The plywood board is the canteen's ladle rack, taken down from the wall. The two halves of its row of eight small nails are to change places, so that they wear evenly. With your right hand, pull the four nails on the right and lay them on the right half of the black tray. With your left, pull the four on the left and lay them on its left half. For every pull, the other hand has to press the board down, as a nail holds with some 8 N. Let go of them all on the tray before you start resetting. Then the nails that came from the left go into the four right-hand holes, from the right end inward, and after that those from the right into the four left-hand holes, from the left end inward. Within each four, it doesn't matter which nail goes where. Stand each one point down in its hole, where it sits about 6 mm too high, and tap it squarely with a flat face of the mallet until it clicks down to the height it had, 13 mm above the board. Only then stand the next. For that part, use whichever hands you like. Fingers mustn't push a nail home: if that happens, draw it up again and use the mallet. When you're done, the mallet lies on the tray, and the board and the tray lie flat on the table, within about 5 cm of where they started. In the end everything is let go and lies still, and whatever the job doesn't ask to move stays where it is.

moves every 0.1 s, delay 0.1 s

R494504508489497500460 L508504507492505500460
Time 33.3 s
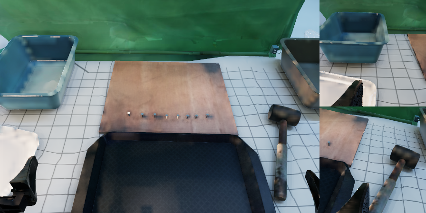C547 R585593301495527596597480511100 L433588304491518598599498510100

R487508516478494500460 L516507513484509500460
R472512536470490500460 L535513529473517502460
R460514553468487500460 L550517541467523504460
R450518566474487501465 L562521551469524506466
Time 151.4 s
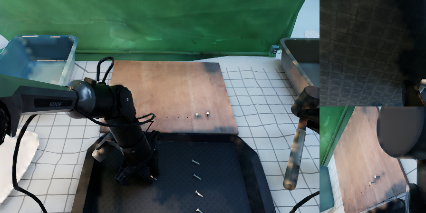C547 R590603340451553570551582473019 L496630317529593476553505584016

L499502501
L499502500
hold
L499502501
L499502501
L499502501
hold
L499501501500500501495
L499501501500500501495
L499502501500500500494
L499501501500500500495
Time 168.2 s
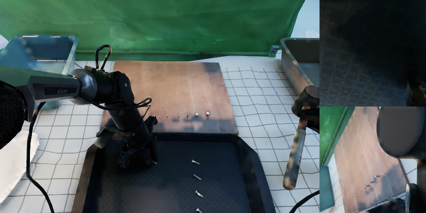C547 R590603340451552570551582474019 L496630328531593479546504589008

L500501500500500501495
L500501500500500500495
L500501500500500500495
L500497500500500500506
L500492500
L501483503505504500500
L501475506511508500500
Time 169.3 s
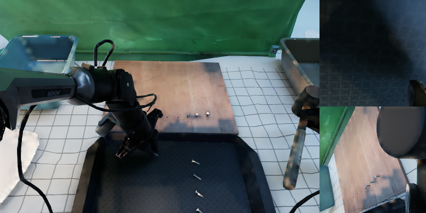C547 R590603340451552570551582474019 L496625333528596499562483576006

L511475529550541506500
L512474530550541508500
L513473530549540511500
L513472530549539512500
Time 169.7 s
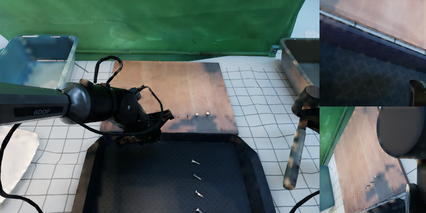C547 R590603340451552570551582474019 L499622342529589536589461525006

L513472529548537514500
L514471529548536515500
L515477527543530514500
L515486524537524513500
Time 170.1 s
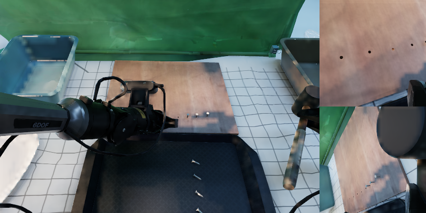C547 R590603340451552570551582474019 L502617351537571560593474474006

L516502518524515508500
L517512513514510505500
L515512509507506502500
L514506507504504500500
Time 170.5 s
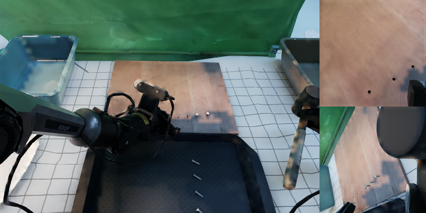C547 R590603340451552570551582474019 L507620357543556571586498449006

L512496505503502499500
L509491503503501498500
L507490502
L505490503
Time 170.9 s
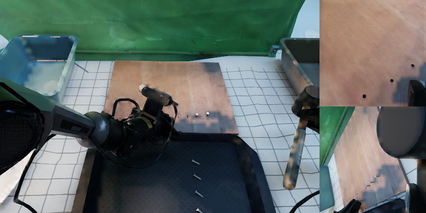C547 R590603340451552570551582474019 L509622358545554571585499447006

L504491502
L504491502
L503491502
L502492502
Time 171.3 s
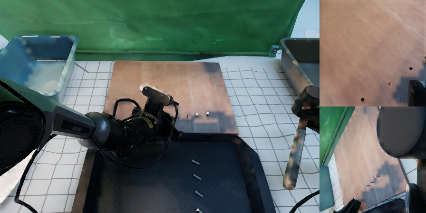C547 R590603340451552570551582474019 L510622358545553571585499447006

L501494501
L500495500
L500497500
hold
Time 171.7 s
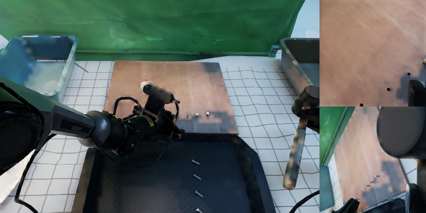C547 R590603340451552570551582474019 L510620359546552572584499446006

hold
hold
hold
hold
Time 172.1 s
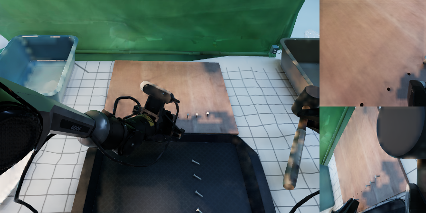C547 R590603340451552570551582474019 L510620359546553572585499447006

L502501502
L504502505
L509506509
L512511512
L511518511
L508520508
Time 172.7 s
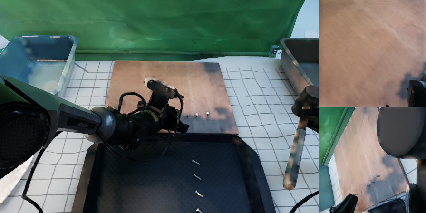C547 R590603340451552570551582474019 L514619362546551573585499447006

L504519505
L502518502
L501514501
L500511500
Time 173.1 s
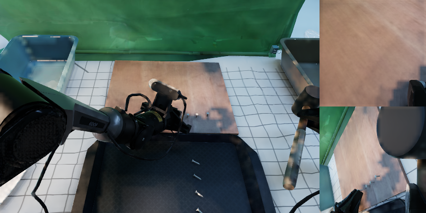C547 R590603340451552570551582474019 L515623364546552572585499447006

L500508500
L500507500
L500507500
L500508500
L500506500
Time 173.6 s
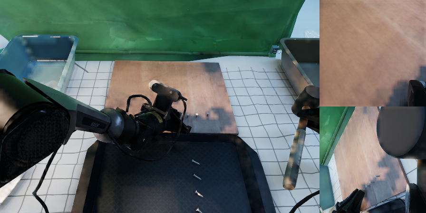C547 R590603340451552570551582474019 L515624364546552572585499447006

L500504500
L499504499
L499504499
L499504499
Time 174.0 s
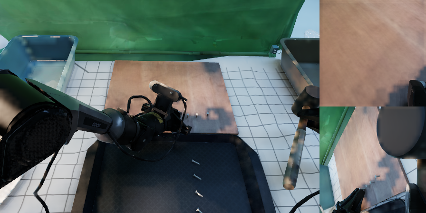C547 R590603340451552570551582474019 L516624365546552572585499447006

L499503499
L499503499
L499503499
L499503499
L499503499
L499503499
L499502499
L499502499
L499502499
L499502499
L499502499
L499502499
L500502499
L500501498
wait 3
L500501498499501501514
L500501499499501501510
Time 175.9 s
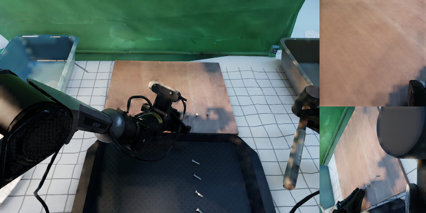C547 R590603340451552570551582474019 L515625365546552572585499447009

hold
L503491504503500498500
L503489505503500497500
L503490505503500497500
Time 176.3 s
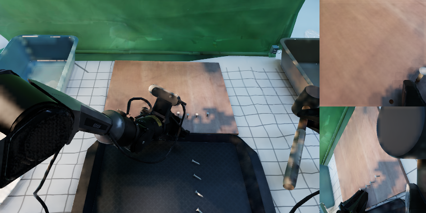C547 R590603340451552570551582474019 L514628363545556570584500446017

L502487503503500498500
L499484501503500498500
L494476494
L489469487
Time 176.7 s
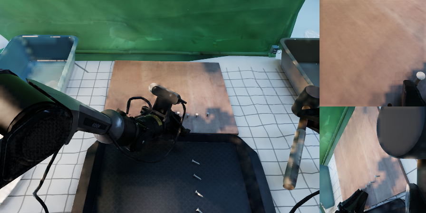C547 R590603340451552570551582474019 L515626363546554571584499446017

L487471485
L488477486
L492488490
L495495494
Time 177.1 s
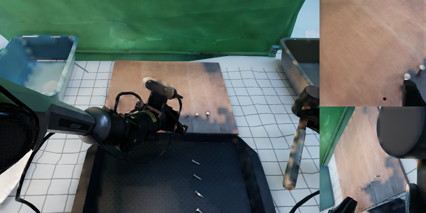C547 R590603340451552570551582474019 L512617359547552572584499446017

L497499497
L498500498
L498499498
L498499499
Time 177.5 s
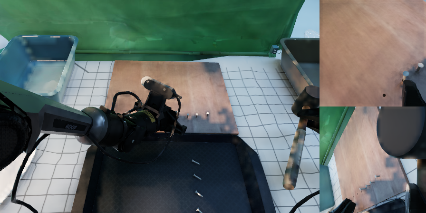C547 R590603340451552570551582474019 L511616358546552572584499446017

hold
hold
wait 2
R489499501500496500490 L500499494494497497500
R478499502499492501490 L500499487488494495500
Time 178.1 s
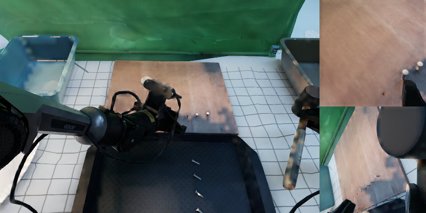C547 R590603340451552570551582474019 L511616358546553571584499446017

R452498505498482502490 L502498470474486489500
R430496508498473502490 L504497456464480484500
R414495510498466502490 L504497446454473480500
R408494510499463501490 L503498441450469480500
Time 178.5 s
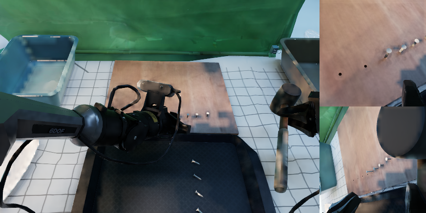C547 R575603342437553557553583482019 L511615349543566562590476463017

R407495510499463500490 L503498439447466482500
R407495509500464499490 L504495440447464485500
R410495509502467499490 L505493440447464490500
R413495508503469499490 L506492439446463493500
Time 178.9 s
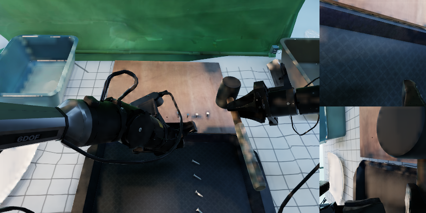C547 R546603347419552526555583505019 L511614329539586534586453519017

R432495507504477499490 L506492440447463497500
R450495505504483499490 L506492440448464501500
R473496503503491499490 L505493452458473503500
R489496503502497499490 L505495464468480504500
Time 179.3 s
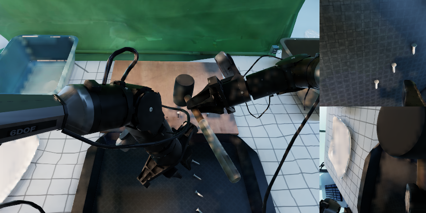C547 R524603349415552505552583521019 L513611310535593498565477572017

R496545504 L504500479481490503500
R497594505 L503503489489495503500
R499535503 L503504495495498502500
R501453501502501497490 L503503497497499501500
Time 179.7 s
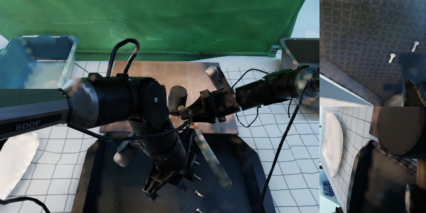C547 R522616350414550503550584524019 L513610304535593485556493583017

R512434501499506497490 L503503498
R521450500500508499490 L503503498
R546479496500515500490 L507508495497502501500
R569498493497523499490 L511513492496503502500
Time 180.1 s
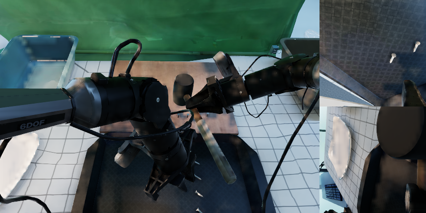C547 R526603349415552507552583519019 L514610304534593483556494583017

R585501493498530499490 L519521487496506503500
R590498496501534499490 L526528483495509504500
R592497496504537498490 L524526484496508504500
R593497495505537498490 L520522488497507503500
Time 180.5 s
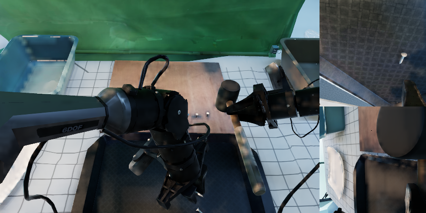C547 R552604344421553531555584497019 L520617300529593477561501579017

R591499495505537497490 L511511493499504502500
R589499494505536496490 L505504497
R570499495504528495490
R552499496503520495490
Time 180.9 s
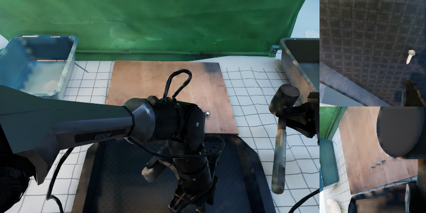C547 R581604341441552561551583478019 L524622297526593474565504576017

R528498499502510496490
R513497500502504498490
R505497500
R503497500
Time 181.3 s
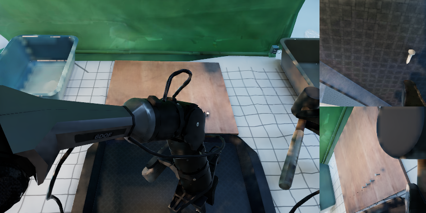C547 R590604340450553569550582473019 L524621297526593474565504576017

R501497500
R501497500
R500498500
R500498500
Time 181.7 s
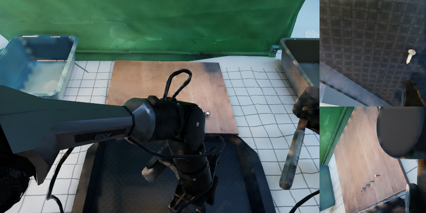C547 R590604340450552569550582474019 L524621297526593474565504576017

hold
hold
hold
hold
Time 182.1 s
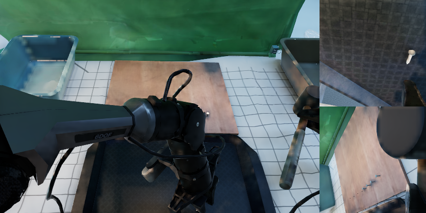C547 R590603340451552570550582474019 L524622297526593474565504576017

L499504501
L499508501500502500500
L497515502500504500500
L496521503500506499500
L496522504500505499500
L497521504
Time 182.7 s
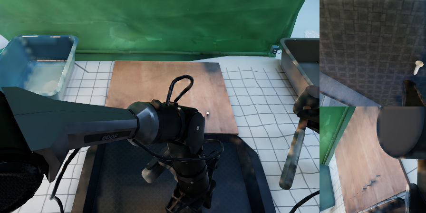C547 R590603340451552570550582474019 L523625297523593472568505573017

L499515504
L500510503
L501505503
L501503503
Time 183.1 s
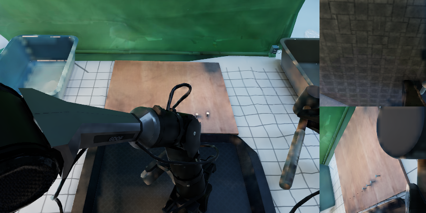C547 R590603340451552570550582474019 L522630297522593471571506571017

L501502503
L501502503
L501502503
L500502502
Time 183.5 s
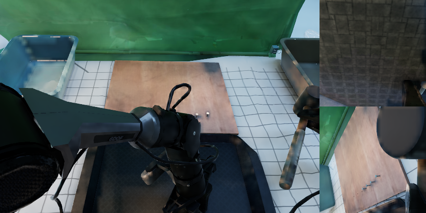C547 R590603340451552570550582474019 L522630298523593471570505571017

L500502501
L499502501
L499502501
L499502501
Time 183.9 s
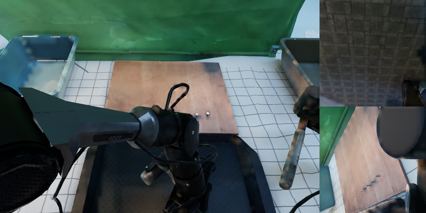C547 R590603340451552570550582474019 L522630298524593470570505572016

L499502501
L499502501
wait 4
L500501501501500500495
L500501501501500500495
L500501501501501500494
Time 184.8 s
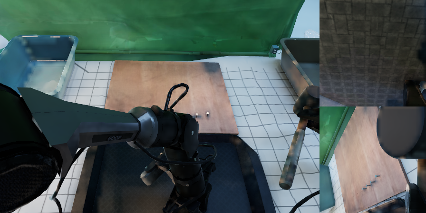C547 R590603340451552570550582474019 L522630298524593471569505572013

L500501501501501500495
L500501501501501500495
L500502501500501500495
L500501501500501500495
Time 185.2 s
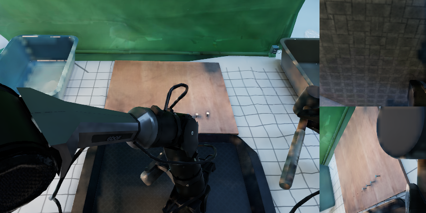C547 R590603340451552570550582474019 L522630298524593471569505572006

L500501501500500500495
L500501500500500501506
R495500504499497500490 L500497500
R489500507499494500490 L500492501
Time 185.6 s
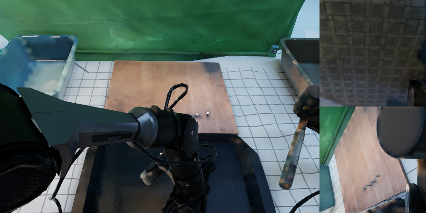C547 R590603340451552570550582474019 L522630298524593471570504571006

R475499517499485501490 L495483507506503498500
R463500524498478502490 L489474514512506496500
R453499528498472502490 L475470532528514492500
R448499528498470502490 L464468547541521488500
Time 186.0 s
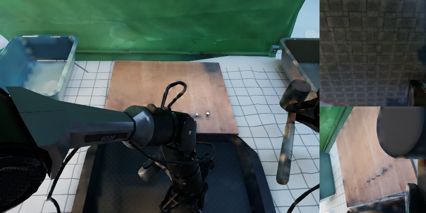C547 R583603346441553561553582480019 L520628301524594478573498569006

R448499527499470501490 L455471560552528491500
R450499526499472500490 L452473566557531495500
R461500520499478499490 L451473568559532502500
R471500514499484499490 L451472568559531508500
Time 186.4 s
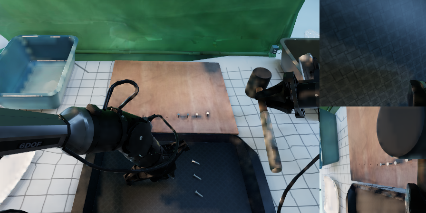C547 R567603357425553539556582497019 L504623319531593521587463534006

R484501507499491499490 L451471568558529515500
R494501503500495500490 L452470568557527520500
R499501501 L456475564550522522500
L460480560544516522500
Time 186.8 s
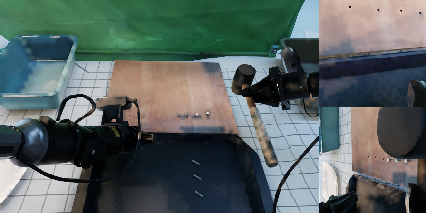C547 R562603359422554531557582502019 L487617341531571563595476481006

L472498546528508515500
L483510535517504510500
L493513522508501504500
L497509516504500501500
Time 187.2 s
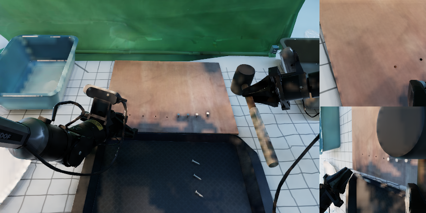C547 R561603359421553530557582503019 L477619355527556579594501467006

L501499512503499499500
L502493509503499499500
L502491506
L502491505
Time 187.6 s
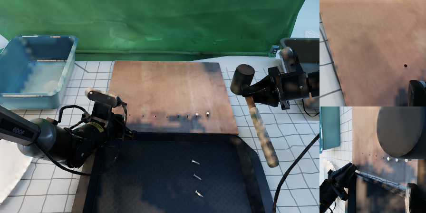C547 R561603359421553530557582504019 L476622357527555579594502467006

L502491505
L502492505
L502493504
L501495502
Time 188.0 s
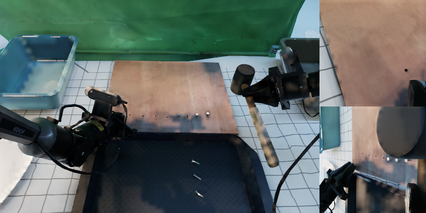C547 R562603359421553530557582504019 L477621358527553580594503467006

L501496500
L501497500
L501498500
hold
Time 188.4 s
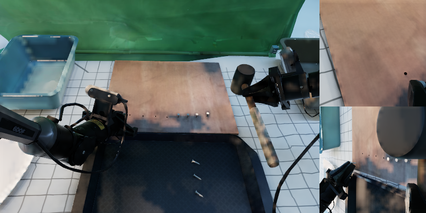C547 R562603359421553530557582504019 L477620358527553581595502467006

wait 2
L500501503
L501502506
L503506513
L504511517
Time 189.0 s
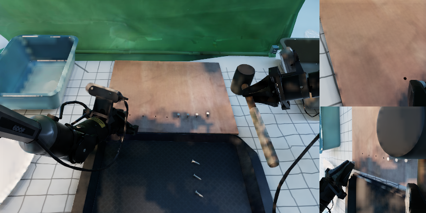C547 R562603359421553530557582504019 L478619360527552581595502467006

L503517516
L501519512
L499519506
L499516503
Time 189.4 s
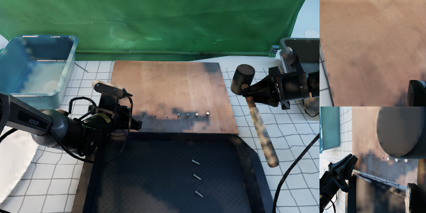C547 R562603359421553530557582504019 L479622365527552581595502468006

L499512502
L500507503
L499506502
L499506501
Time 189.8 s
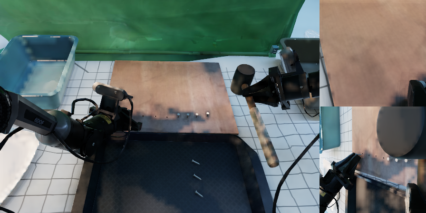C547 R562603359421553530557582504019 L479624365526553581595502468006

L499506501
L499506500
L499505500
L499505499
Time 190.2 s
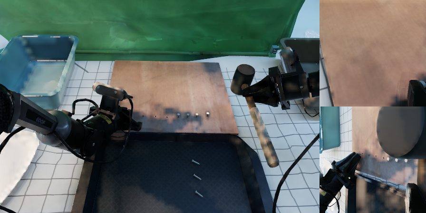C547 R562603359421553530557582504019 L479625366526552581595502468006

L499504498
L499503498
L499503498
L499502498
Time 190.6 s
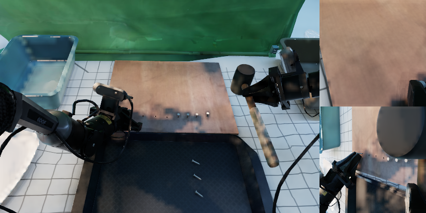C547 R562603359421553530557582504019 L479625366527552581595502468006

L499502499
L499502498
L499502498
L499502499
L499502499
L499502499
L500502498
L500502499
L499502499
L499501499
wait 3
L499501499500500500514
L500501499500500500510
hold
L502494505
